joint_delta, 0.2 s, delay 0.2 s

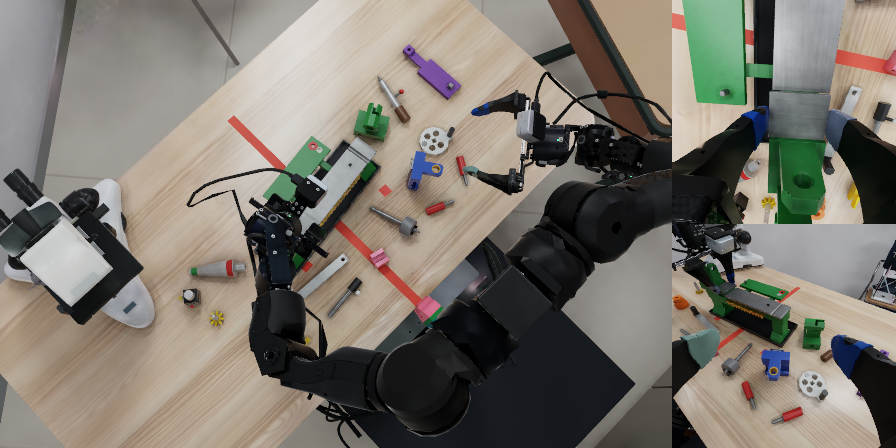R joints -54 63 8 94 33 23 48, 215 -227 217, 76 60 -24, 62 -78 0, 100. L joints -55 -28 70 63 -42 -42 45, 334 73 107, 5 -34 -94, -99 -16 0, 48. Camera 67 239 1402, 17 -16 -97, -69 -72 0

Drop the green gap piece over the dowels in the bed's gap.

L505511506479524499479489
